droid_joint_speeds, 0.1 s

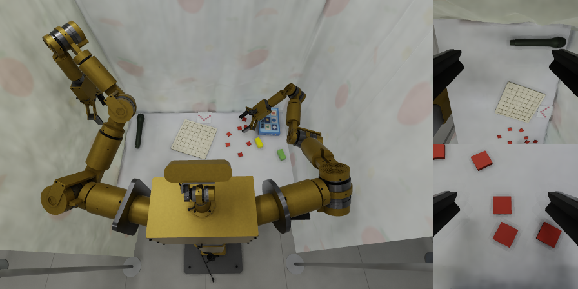R joints -45 75 116 -43 26 101 -105, 556 -195 38, -7 60 -80, 99 10 0, 91. L joints -35 108 -152 -64 114 134 -40, 404 467 392, 0 3 -100, 100 2 0, 91. Camera -200 -48 1248, 46 0 -89, -1 -100 -1

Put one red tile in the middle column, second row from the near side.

[0.04, -0.01, -0.02, 0.05, 0.00, -0.01, -0.01, 0.00, 0.00, 0.00, 0.00, 0.00, 0.00, 0.00, 0.00, 0.00]
